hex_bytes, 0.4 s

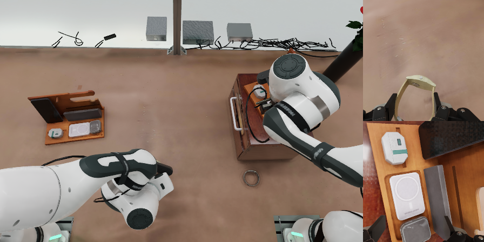R 390 719 419, 38 90 21, 90 -42 15, 88. L -95 938 243, 2 79 61, 95 18 -26, 58. Camera 1021, 2 89 45, 100 -2 0

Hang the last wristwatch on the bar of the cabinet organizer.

68D65079079988E9DD0019A161A81F8F66DA988CB9
